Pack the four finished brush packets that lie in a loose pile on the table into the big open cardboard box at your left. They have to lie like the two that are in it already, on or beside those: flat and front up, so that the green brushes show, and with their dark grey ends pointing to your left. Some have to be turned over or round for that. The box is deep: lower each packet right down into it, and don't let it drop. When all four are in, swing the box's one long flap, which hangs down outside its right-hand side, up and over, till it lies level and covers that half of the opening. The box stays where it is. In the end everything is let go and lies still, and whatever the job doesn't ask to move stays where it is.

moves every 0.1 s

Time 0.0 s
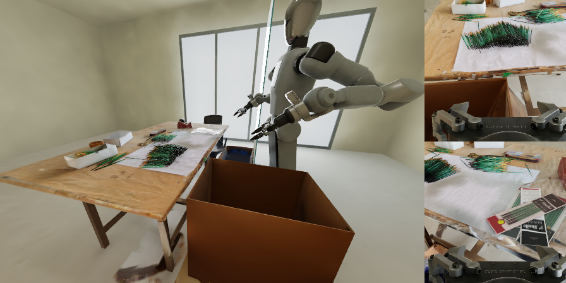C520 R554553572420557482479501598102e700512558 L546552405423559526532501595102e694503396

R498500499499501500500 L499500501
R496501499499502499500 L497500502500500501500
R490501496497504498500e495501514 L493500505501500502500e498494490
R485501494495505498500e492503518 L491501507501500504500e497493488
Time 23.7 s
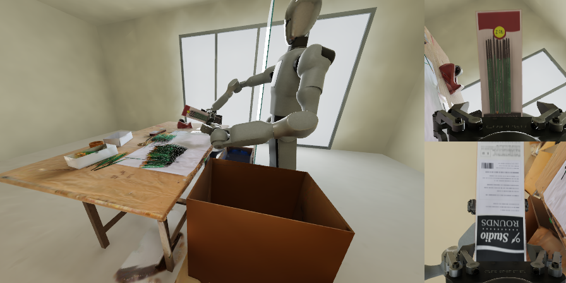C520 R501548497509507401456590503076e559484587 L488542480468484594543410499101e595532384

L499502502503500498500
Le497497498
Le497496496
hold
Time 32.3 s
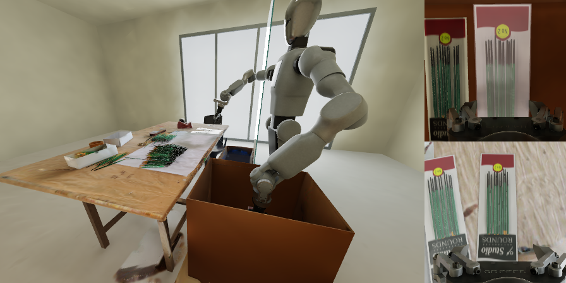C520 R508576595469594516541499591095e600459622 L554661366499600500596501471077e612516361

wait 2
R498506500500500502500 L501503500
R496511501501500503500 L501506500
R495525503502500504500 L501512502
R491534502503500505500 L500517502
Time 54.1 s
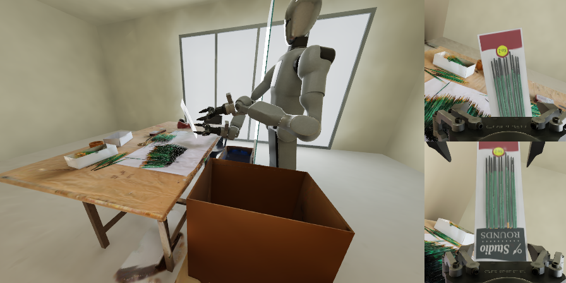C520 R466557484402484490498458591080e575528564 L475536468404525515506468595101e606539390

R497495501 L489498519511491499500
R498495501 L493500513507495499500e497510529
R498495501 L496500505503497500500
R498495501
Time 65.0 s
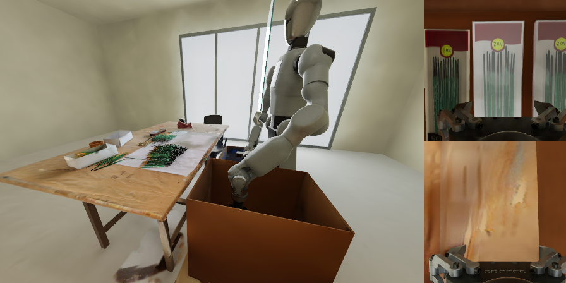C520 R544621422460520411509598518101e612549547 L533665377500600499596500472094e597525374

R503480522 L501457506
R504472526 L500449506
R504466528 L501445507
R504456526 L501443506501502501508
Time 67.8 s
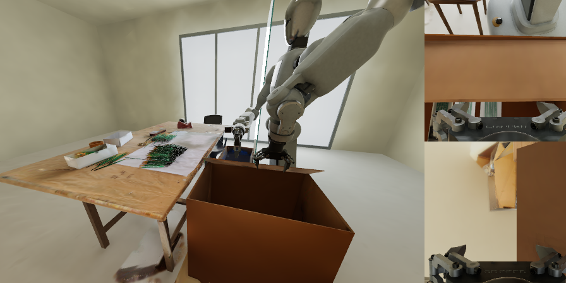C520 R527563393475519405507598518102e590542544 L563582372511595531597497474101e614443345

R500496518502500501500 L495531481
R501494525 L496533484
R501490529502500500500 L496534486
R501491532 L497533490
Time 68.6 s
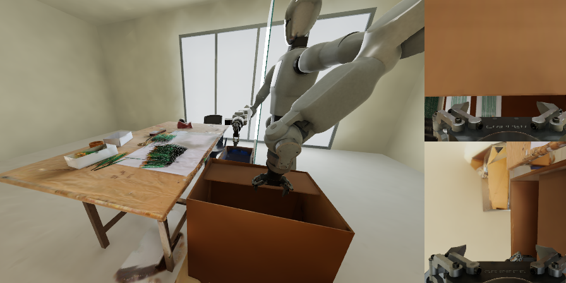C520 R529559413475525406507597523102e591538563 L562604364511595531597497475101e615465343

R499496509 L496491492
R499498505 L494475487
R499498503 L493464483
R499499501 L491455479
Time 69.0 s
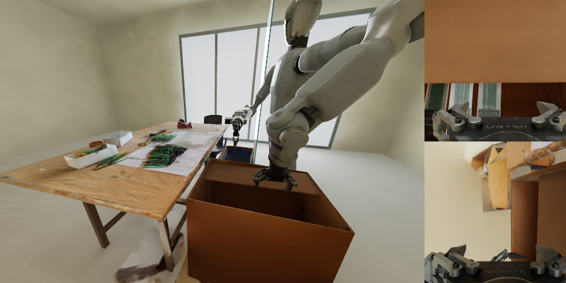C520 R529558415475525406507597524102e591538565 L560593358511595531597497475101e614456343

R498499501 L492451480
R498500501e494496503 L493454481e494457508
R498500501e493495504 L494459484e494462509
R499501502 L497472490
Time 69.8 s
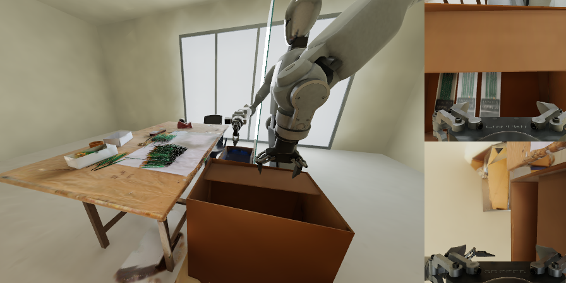C520 R529558415475525406507597523102e590537566 L557571349511595530597497475101e612438346

hold
hold
hold
hold
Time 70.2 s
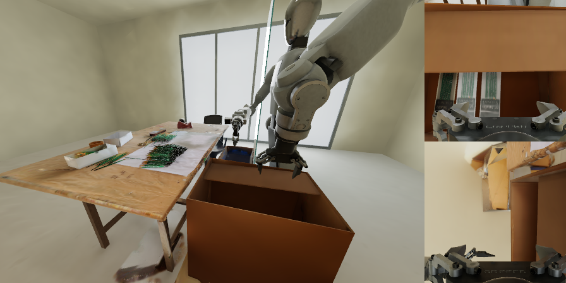C520 R529558415475525406507597523102e590537566 L557571349511595530597497475101e612439346

hold
hold
hold
hold
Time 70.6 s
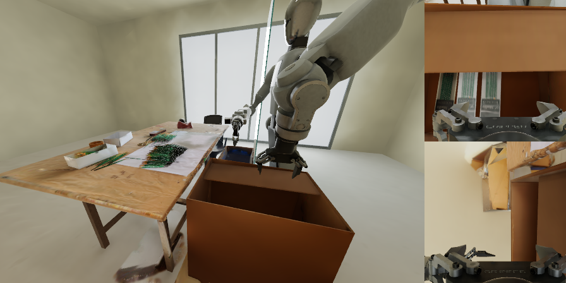C520 R529558415475525406507597523102e590537566 L557571349511595531597497475101e612439346

hold
hold
hold
hold
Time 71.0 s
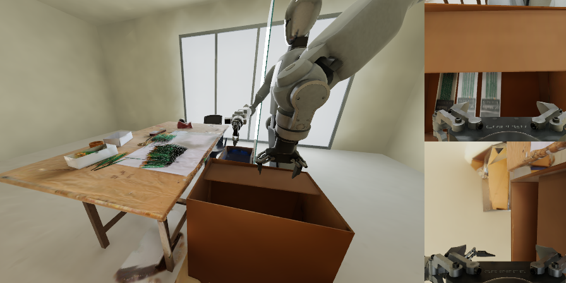C520 R529558415475525406507597523102e590537566 L557571349511595531597497475101e612439346

done
